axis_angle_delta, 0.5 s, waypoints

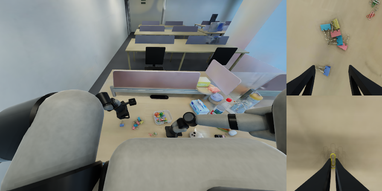R 299 -144 27, 0 0 -100, 0 100 0, 6. L 395 170 167, 13 -35 -93, -94 -34 0, 51. Base. Camera 63 60 689, 71 0 -71, 0 -100 0

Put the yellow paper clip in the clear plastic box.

right position: 2.6 -0.4 3.3; rotation: 0.03 0.05 -1.00 16.8; gripper: 0.2
left position: 0.0 0.0 0.0; rotation: -0.12 0.23 -0.96 0.1; gripper: 5.1
base: 0.0 0.0 0.0
